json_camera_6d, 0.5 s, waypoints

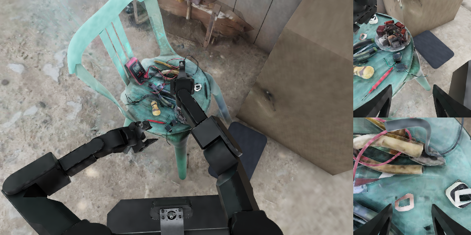R 23 -137 1273, -1 -7 100, 100 -1 1, 50. L -96 66 1099, 71 -10 70, 43 84 -32, 52. Camera 1180, 1 -36 -93
{"right": {"position": [0.023, -0.137, 1.273], "rotation": [-0.006, -0.997, -0.075, 1.000, -0.007, 0.011], "gripper": 0.050}, "left": {"position": [-0.096, 0.066, 1.099], "rotation": [0.555, -0.527, -0.644, 0.432, 0.844, -0.318], "gripper": 0.052}}

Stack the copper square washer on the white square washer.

{"right": {"position": [0.009, -0.137, 1.279], "rotation": [-0.024, -0.995, -0.099, 1.000, -0.024, -0.005], "gripper": 0.050}, "left": {"position": [-0.096, 0.066, 1.099], "rotation": [0.555, -0.524, -0.646, 0.428, 0.846, -0.318], "gripper": 0.052}}
